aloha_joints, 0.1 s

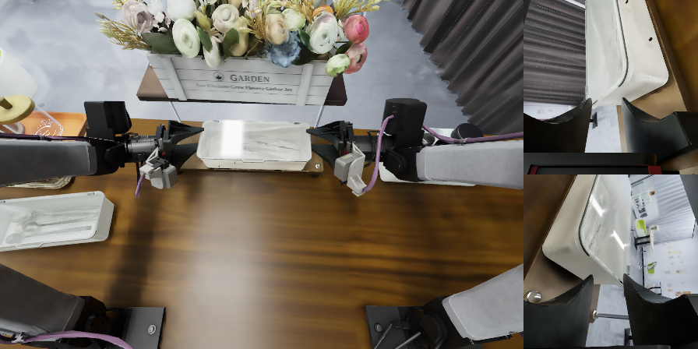R joints 7 105 48 22 -70 -101, 388 -115 104, 16 97 -20, 42 11 90, 37. L joints 0 106 50 10 73 111, 396 156 102, 20 -96 -20, -42 10 -90, 38. Camera 63 4 546, 46 0 -89, 0 -100 0
[0.000, 1.843, 0.874, 0.178, 1.280, 1.940, 0.44, 0.124, 1.841, 0.831, 0.382, -1.220, -1.764, 0.43]

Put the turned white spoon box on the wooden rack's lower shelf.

[-0.014, 1.927, 0.913, 0.189, 1.312, 1.970, 0.42, 0.112, 1.919, 0.861, 0.398, -1.268, -1.808, 0.42]
